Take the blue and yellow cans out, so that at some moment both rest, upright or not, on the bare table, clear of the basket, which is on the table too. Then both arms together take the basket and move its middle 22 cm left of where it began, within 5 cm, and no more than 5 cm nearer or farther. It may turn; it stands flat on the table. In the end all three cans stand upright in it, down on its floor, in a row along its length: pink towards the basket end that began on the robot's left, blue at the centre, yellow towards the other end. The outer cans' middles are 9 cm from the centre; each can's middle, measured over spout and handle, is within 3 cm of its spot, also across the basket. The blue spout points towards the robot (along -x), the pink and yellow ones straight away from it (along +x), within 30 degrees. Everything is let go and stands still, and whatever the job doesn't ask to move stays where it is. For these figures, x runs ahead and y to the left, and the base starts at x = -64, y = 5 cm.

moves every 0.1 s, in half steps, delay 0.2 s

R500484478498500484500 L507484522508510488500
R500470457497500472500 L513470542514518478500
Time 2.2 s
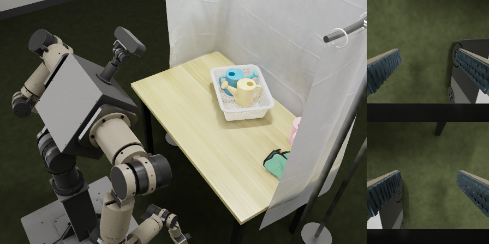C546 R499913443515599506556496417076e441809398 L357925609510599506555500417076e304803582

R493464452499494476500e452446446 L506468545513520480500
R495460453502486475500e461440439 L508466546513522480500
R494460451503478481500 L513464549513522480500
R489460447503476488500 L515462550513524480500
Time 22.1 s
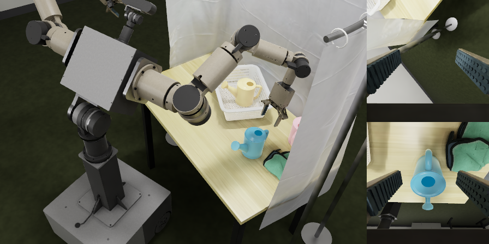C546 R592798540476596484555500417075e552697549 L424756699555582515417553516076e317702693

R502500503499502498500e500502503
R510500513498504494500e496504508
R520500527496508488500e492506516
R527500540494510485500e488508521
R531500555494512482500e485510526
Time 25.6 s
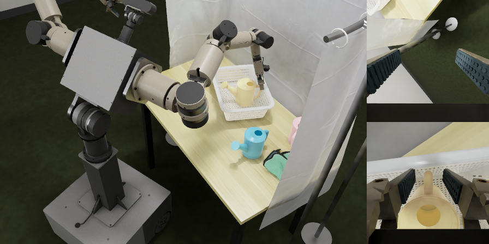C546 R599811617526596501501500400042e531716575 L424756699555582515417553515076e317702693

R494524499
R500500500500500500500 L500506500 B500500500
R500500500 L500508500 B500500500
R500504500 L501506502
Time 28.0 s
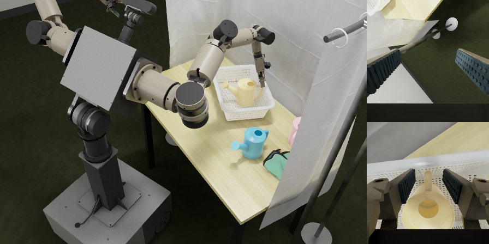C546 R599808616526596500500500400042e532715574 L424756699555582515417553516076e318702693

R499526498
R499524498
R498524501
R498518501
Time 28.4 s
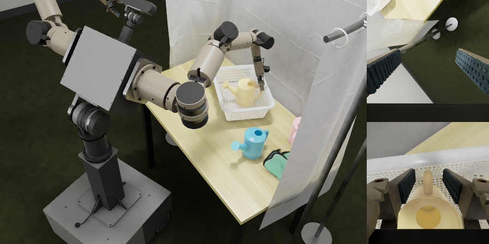C546 R599814616526596500500500400042e532718575 L424756699555582515417553516076e318702693

R500512500
R500506500500500500460
R499502498500500500460
R500502500500500500472
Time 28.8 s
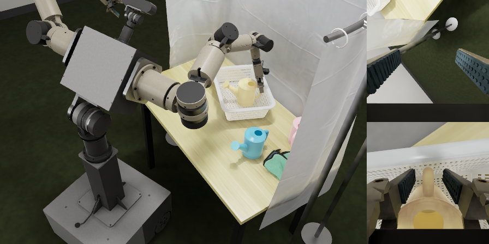C546 R599816616526597500500500400029e533719575 L424756699555582515417553516076e318702693

R500502500500500500486
R500500500500500500486
R500500500500500500486
R500490500
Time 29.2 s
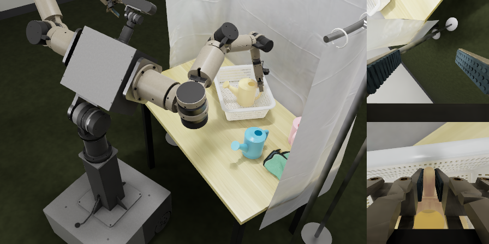C546 R599816616526596500500500400015e532719575 L424756699555582515417553516076e318702693

R500478500
R500448500
R501424502
R502418503
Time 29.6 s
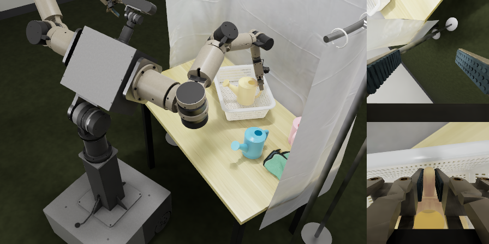C546 R599812616526597500500500400015e532717575 L424756699555582515417553516076e318702693

R503418500
R503418500
R501418502
R503454500
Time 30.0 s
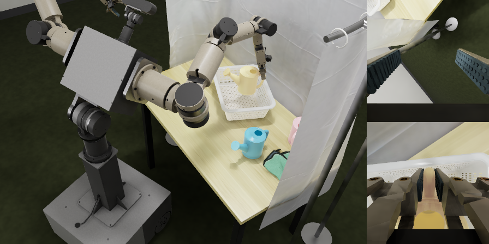C546 R598791616526597500500500400015e533710571 L424756699555582515417553516076e318702693

R503492500
hold
hold
R498498501e497498500
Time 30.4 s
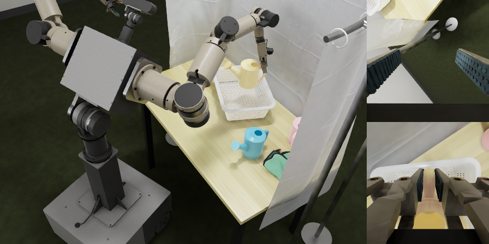C546 R599786616526596500500500400015e534707569 L424756699555582515417553516076e318702693

R491496504503500500490e492490499
R480494507506498501490e482478496
R467492509505496504490e477468492
R451494511506494505490e473464488
R437496512506490505490e464456485
R420498513504486505490e461456481
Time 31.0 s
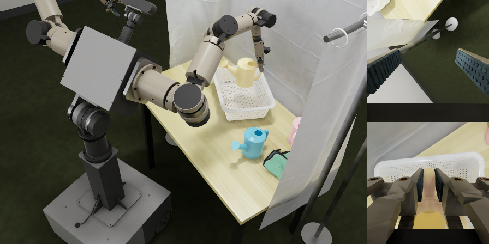C546 R593785618525597504502503400015e530702568 L424756699555582515417553516076e318702693

R408502514502482506490e459456478
R395504513502476506490e459458475
R393504510500472503490e458458474
R393502507500472503490e461464474
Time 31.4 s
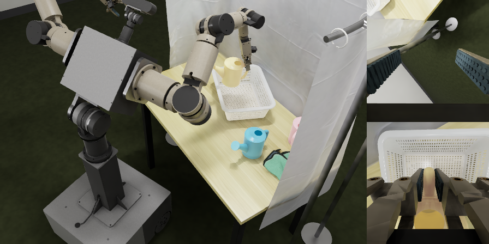C546 R575785620520598509515506401015e521692564 L424756699555582515417553516076e318702693

R399502505498472501490e465468473
R414500502499474498490e472474479
R436500501500480500490e477480482
R463500500500490500490e488490491
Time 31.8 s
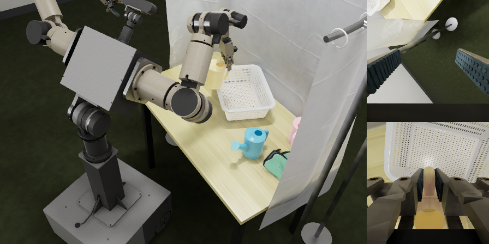C546 R553786621517598512536505407015e513684558 L424756699555582515417553516076e318702693

R486500501e496496495
hold
hold
hold
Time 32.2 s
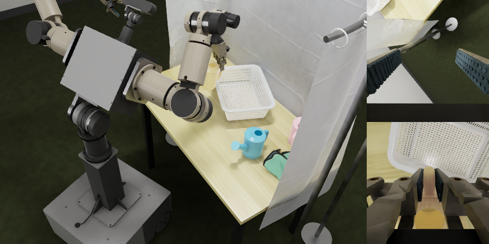C546 R546786622517598513542505409015e510682556 L424756699555582515417553516076e318702693

hold
R496506501500496500490e503500500
R482522499496486498490e501504504
R462540499492474493490e498508511
R440556503491464492490e496510515
R420562507492454493490e496514518
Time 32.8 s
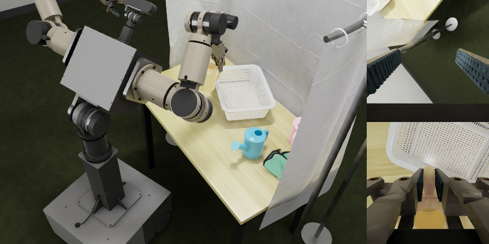C546 R543789621518598513549502413015e510683557 L424756699555582515417553516076e318702693

R403562510495446494490e496514518
R387558512498442497490e497514520
R375550513500440500490e497514520
R372538513505444504490e498512517
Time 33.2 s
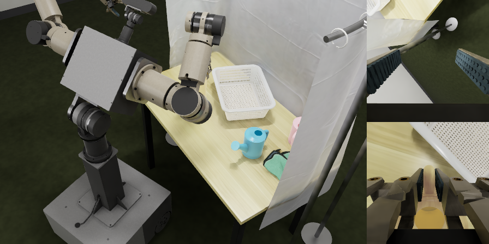C546 R521804624518597516582495443015e509685561 L424756699555582515417553516076e318702693

R382526508506452505490e498510514
R405516503506464505490e498508511
R441508501504480505490e499506506
R480504500501492502490e500502503
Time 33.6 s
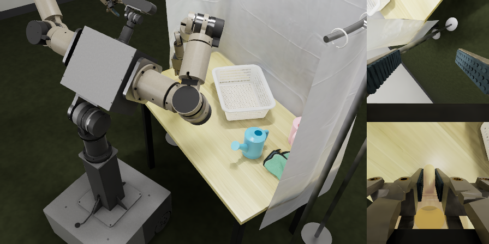C546 R498810626508596525596499473015e509688564 L424756699555582515417553516076e318702693

hold
hold
hold
hold
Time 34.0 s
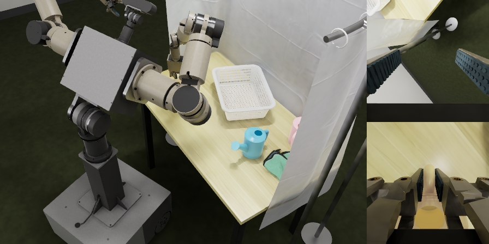C546 R493811626505596527598500480015e509688565 L424756699555582515417553516076e317702693

R500512500
R502524499497500500490
R500520497
R500516500
R500516500
R500512500
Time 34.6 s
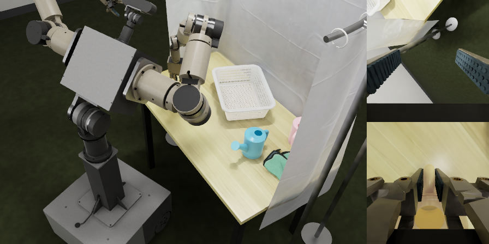C546 R493815626506597525598500480015e509690566 L424756699555582515417553516076e318702693

R500506500
R499502498500502500527
R499502498500502500527
R500500500500500500522
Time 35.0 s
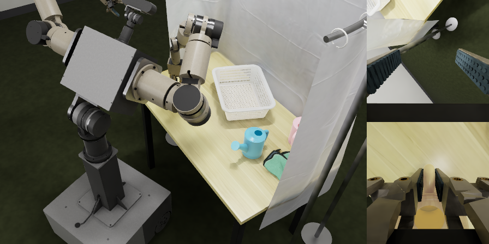C546 R493817626506597525598500479017e509692567 L424756699555582515417553516076e318702693

R500500500500500500505
hold
hold
hold
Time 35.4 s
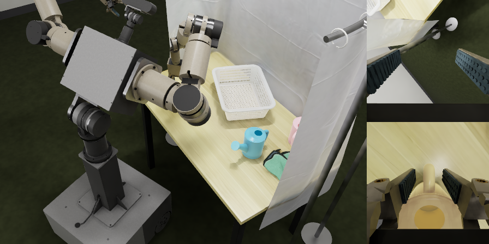C546 R493817626506597525598500479041e508691567 L424756699555582515417553516076e318702693

R500488500
R500476500
R501448502500500500535e518474477
R501422502500500500535e522464466
R498416504503500500523
R500416503503500500506
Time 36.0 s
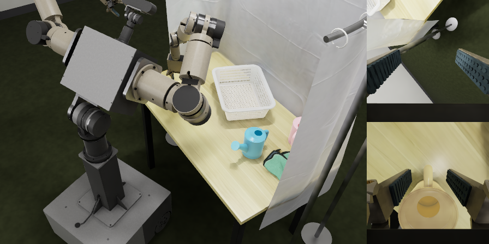C546 R493806626506597525598500479070e510687563 L424756699555582515417553516076e317702693

R500454503
R500492503
hold
hold
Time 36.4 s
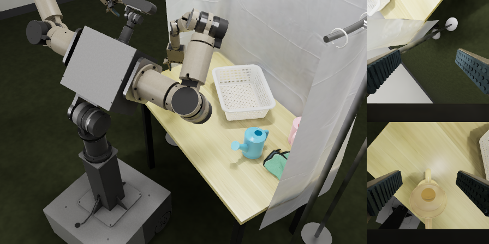C546 R493795626506596526598500479075e512682557 L424756699555582515417553516076e318702693

B499495496
B497491491
B496486488
B495483487
B495481485
B495481484
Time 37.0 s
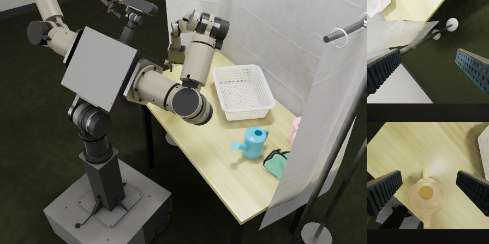C546 R495795624506596526598500478075e513682555 L427756697555582514417553516076e320702692

B496481484
B496481484
B496481484
B496481484
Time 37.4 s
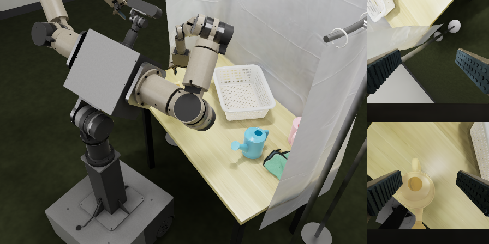C546 R500795617507596526597500475075e516682548 L434756692555582513417553519076e328702690

B496481484
B496482484
B496482485
B496482485
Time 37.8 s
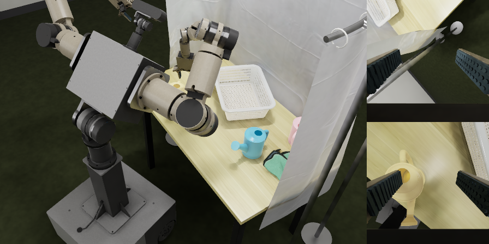C546 R506795610507596526596500472075e520682540 L442756687556582511418553521076e335702688

B496482485
B496481484
B496481484
B496481484
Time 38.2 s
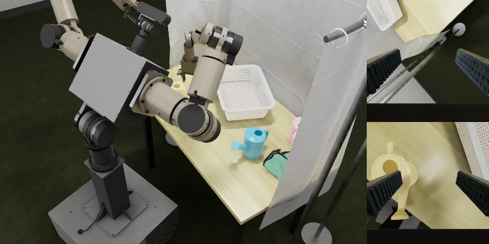C546 R511795603508596525595500469075e523682533 L449756682556582510418553524076e343702686

B496481484
B496482484
B497486489
B498491493
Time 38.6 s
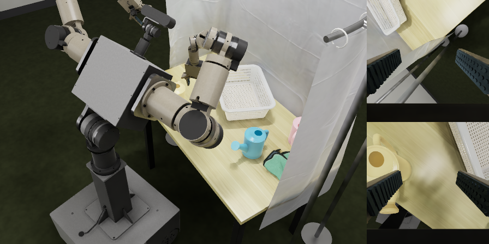C546 R517795595509596525594500466075e526682525 L458756675556582508419553526076e351702684

hold
hold
hold
hold
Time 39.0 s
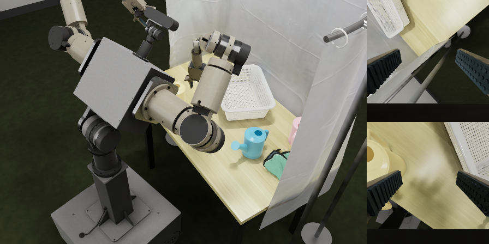C546 R519795591509596525594500465075e528682521 L461756673557582507420553528076e355702683

hold
R511502500501506501500e506500500
R547508499504524504500e517500494
R590516491508548506500e528500489
R623522481513566507500e540500483
R643526467514576508500e547500479
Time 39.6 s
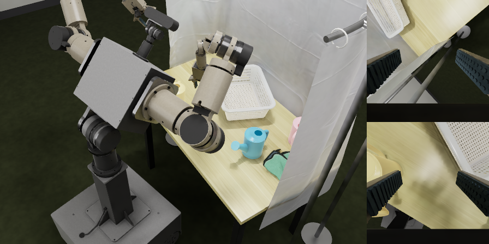C546 R527797591511596526587503451075e530682519 L461756673557582507420553528076e355702683

R651528453516580510500e549502476
R644528443516578510500e547502473
R624526438514568508500e541504476
R595520445511554506500e533504479
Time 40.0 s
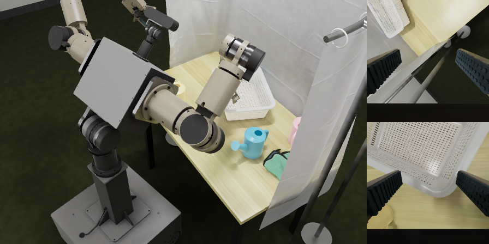C546 R559802583521594528544517412075e540682515 L461756673557582507420553528076e355702683

R555512465507532504500e518502487
R518506487501510501500e507500496
R503500497
hold
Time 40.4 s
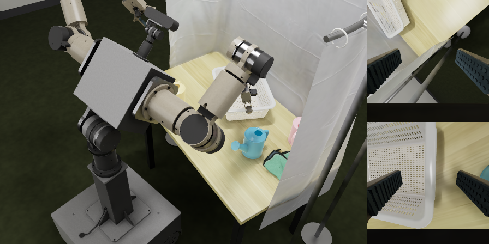C546 R576806573527593527512524404075e546682511 L462756673557582507420553528076e355702683

hold
hold
L504502496e504498499
L520508483496500501500e518488496
L541516467490500501500e541478490
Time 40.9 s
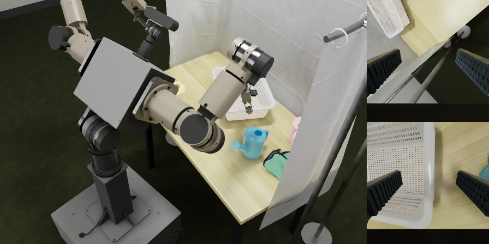C546 R576806573527593527512524404075e546683511 L462756673557582507420553528076e356701683

L559524455487498501500e562470486
L575532445484496504500e581464479
L586542439484496504500e599464469
L593554438487492504500e609470462
